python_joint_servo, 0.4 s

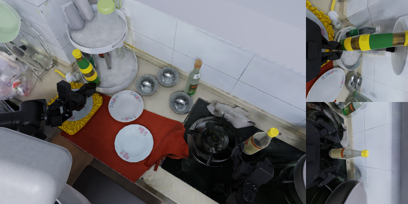R joints -13 -83 43 -106 -84 -10 -23, 550 -463 130, 90 -7 -42, -8 -100 0, 88. L joints 7 60 -30 -120 59 1 44, 483 288 60, 91 4 -40, 5 -100 1, 0. Camera 175 -227 974, 37 22 -90, 52 -86 0
right.servo_j([-0.221, -1.456, 0.746, -1.852, -1.466, -0.169, -0.406])
right.gripper.move(0.088)
left.servo_j([0.121, 1.041, -0.528, -2.089, 1.024, 0.011, 0.764])
left.gripper.move(0.000)

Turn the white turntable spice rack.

right.servo_j([-0.223, -1.455, 0.745, -1.849, -1.465, -0.167, -0.405])
right.gripper.move(0.089)
left.servo_j([0.162, 1.098, -0.508, -2.067, 1.050, -0.026, 0.696])
